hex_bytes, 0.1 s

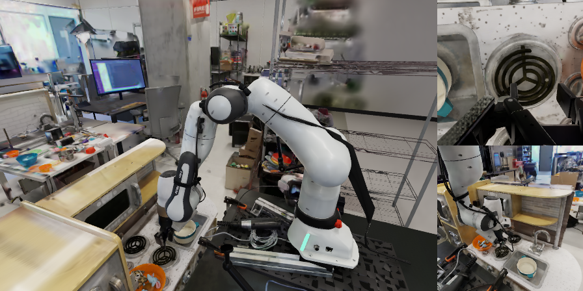R -226 795 710, -10 99 -8, -41 -11 -91, 49. Camera 894, 0 42 91, 100 0 0

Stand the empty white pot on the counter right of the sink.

7FC7A780180A8077F5729
